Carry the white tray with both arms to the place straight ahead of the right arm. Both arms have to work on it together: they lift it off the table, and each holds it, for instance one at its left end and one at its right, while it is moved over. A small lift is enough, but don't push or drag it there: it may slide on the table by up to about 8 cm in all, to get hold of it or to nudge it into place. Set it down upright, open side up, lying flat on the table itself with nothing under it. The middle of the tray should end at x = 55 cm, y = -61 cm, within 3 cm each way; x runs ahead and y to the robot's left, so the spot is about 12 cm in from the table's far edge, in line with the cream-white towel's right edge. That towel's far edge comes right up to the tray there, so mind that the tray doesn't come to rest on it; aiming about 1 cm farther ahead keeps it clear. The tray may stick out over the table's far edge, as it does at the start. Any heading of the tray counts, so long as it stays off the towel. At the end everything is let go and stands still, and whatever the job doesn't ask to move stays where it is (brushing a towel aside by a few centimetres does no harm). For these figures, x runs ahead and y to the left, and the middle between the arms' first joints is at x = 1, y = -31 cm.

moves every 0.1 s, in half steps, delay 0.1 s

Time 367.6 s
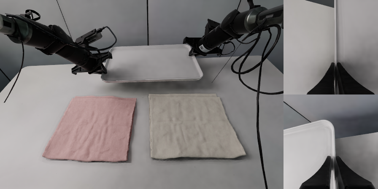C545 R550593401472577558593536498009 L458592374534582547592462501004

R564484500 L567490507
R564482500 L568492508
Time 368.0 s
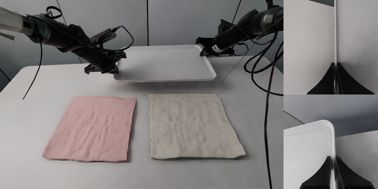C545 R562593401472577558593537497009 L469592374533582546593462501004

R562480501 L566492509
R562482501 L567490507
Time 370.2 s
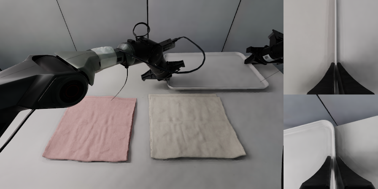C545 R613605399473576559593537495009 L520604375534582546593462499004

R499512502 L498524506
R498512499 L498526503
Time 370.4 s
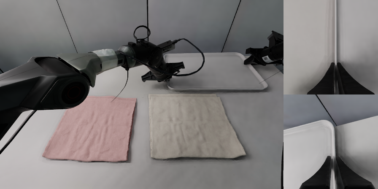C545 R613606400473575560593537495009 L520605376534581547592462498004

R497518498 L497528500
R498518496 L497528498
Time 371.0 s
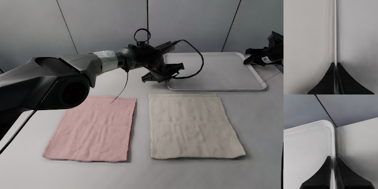C545 R613606400473574562593537496009 L520606376535580549592461497004

R496530489 L496544489
R496530489 L496542489
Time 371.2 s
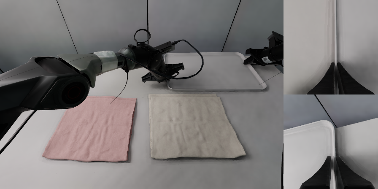C545 R613606400473573562593537496008 L520606376536579549592461496004

R496530489 L496542489496500505497
R496530489 L496542489496500505497
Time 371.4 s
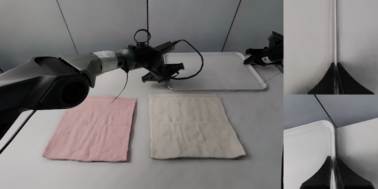C545 R613606400473573562593537496008 L520606376536579549592461496004

R496530489 L494542488496500505497
R496528489 L494542488496500505497
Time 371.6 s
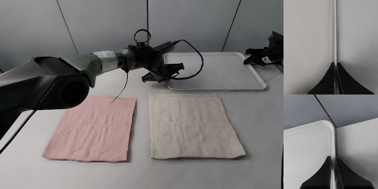C545 R613606400473573562593537496008 L520606377536579549592461496004

R494530488 L496542489496502505497
R494530488 L496542489496502505497
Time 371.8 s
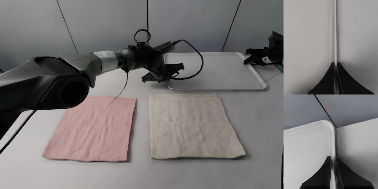C545 R613606400473573562593537496008 L520606377536579550592461496004

R496530489 L494542488496502505497
R494530488 L494542488496500505497
R494530488 L496542489496500505497
R494530488 L496542489495500506497
R494530488 L494542488495502506497
R494530488 L494542488495502506497
R496528489 L494542488495502506497
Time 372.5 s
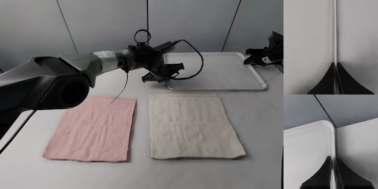C545 R613606400473573563593537496008 L520606377536579550592461496004

R496526489 L494542488496500505497
R496526489 L494542488495500504497
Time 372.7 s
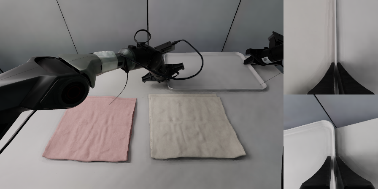C545 R613606400473573563593537496008 L520606377536579550592461496004

R496512495494498501515 L496520495494500505519
R500498500494500501515 L497498500495502506519
R503488500495500504519 L491490498495500506521
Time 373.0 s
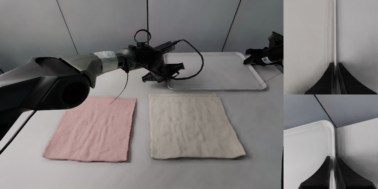C545 R613606401473573563593537497016 L520606377535579550592461496015

R504482495494500505509 L484488495496500505509
R505454486494500505520 L470460493498500503520
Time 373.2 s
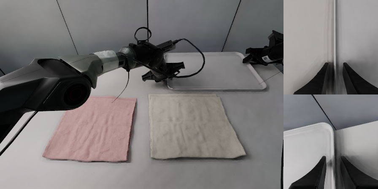C545 R614605401474574562593535496029 L520605376534581548593463497029

R508428479496500505516 L457432488499500502516
R509402462499500504533 L439410475500500500533
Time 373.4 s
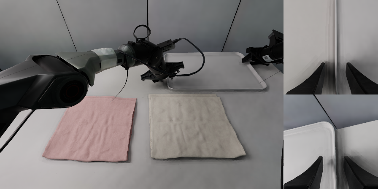C545 R613603400473575560593536496044 L518601375533582547593464496045

R508386446500500503526 L425400467501500498525
R508396436499502504540 L426410462502500497540
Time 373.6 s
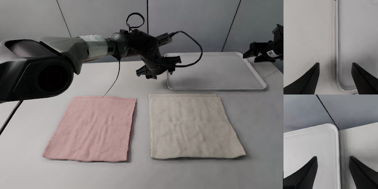C545 R614597398473575560593536497062 L513595373533582547593465497063

R502408434499500504532 L430420460502500497531
R499440454499500504518 L456450475502500497518
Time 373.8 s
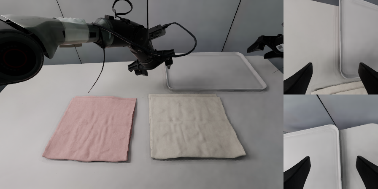C545 R615587392474575561594535496097 L506586368533582547593464497097

R496464475500500507500 L478476489
R496482489500500507500 L493492500
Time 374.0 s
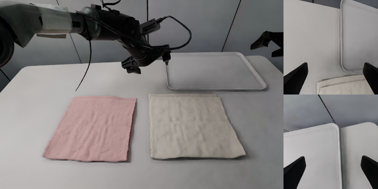C545 R616585390475575561594534497099 L504583367534582547593464497099

R493488492500500507500 L494500501
R495486494500500507500 L496498502
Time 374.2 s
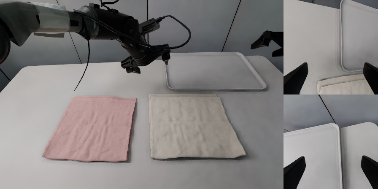C545 R615585390474575561594535497100 L504583367534582547593464497099

R495484494500500507500 L496498502
R496482495500500507500 L498496503
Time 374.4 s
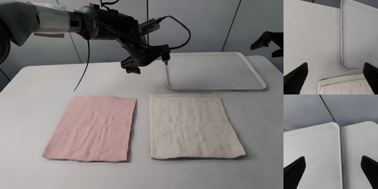C545 R615585389474575561594535497100 L504583367534582547593464497099

R498482496501502506500 L498496503
R498482496501502506500 L498496503
R498482496501502506500 L498496503
R496482495500500507500 L498496503
R498482496501500506500 L498498503
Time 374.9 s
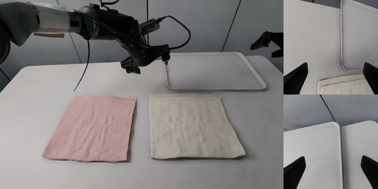C545 R615585389474575560594535497100 L504583367534581547593463497099

R497482498501500506500
R498482499
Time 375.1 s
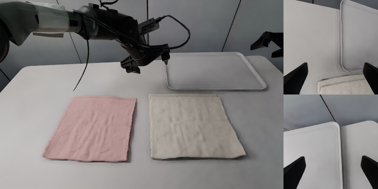C545 R615585389474575560594535497100 L503583367534581548593463496099

R498482496501502506500
R498482496501502506500
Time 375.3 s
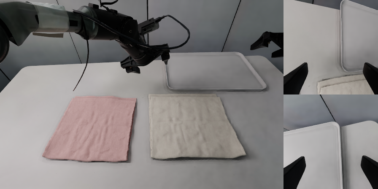C545 R615585389474575560594535497100 L503583367534581548593463496099

R497482498500500507500
R497482498501500506500
R497480498501502506500
R500482497501502506500
R498482496501502506500
R497482498500500507500
R497482498501500506500
R497482498501502506500
R500482497501502506500
R497482498500500507500
R497482498500500507500
R498482496501502506500
R500484497501502506500
R500484497501502506500
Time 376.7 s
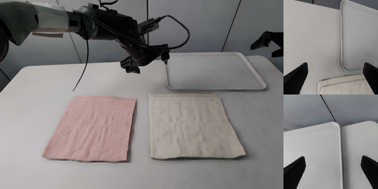C545 R615585389474575560594535497100 L503583367534581548593463496099

R498484496501502506500
R498484496501502506500
R498484496501502506500
R498482499501502506500
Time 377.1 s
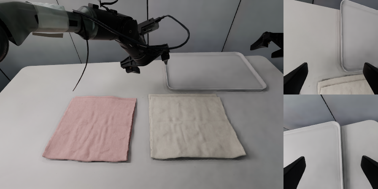C545 R615585389473576560594535497100 L503583367534581548593463496099

R498480499
R498482499
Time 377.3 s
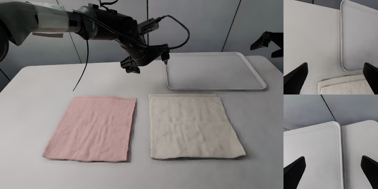C545 R615585389473575560593535497100 L503583367534581548593463496099

done
